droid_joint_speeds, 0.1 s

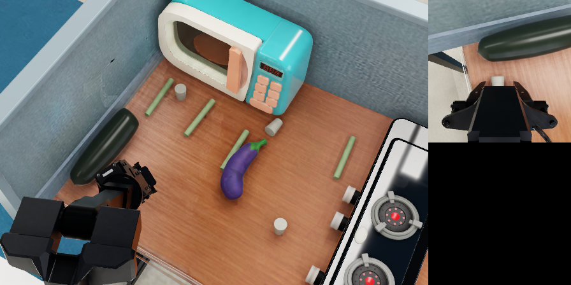R joints 24 12 46 51 23 -97, 231 160 16, 12 42 -90, 97 -26 0, 39. Camera -11 -160 857, 42 25 -87, 51 -86 0

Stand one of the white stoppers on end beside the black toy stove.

[0.00, -0.01, -0.01, 0.11, 0.01, -0.11, 0.32]
